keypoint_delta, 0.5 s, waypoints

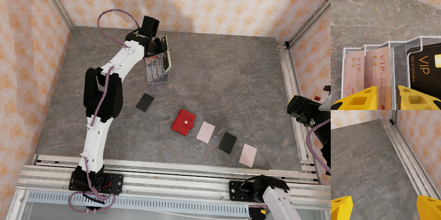R 436 499 219, 31 58 75, 93 0 -38, 66. L -39 703 591, 18 80 58, 95 -30 11, 19. Camera 780, 1 93 37, 100 -1 0

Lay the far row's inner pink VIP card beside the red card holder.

R499501500497500503505499498 L497510502502498501494502499
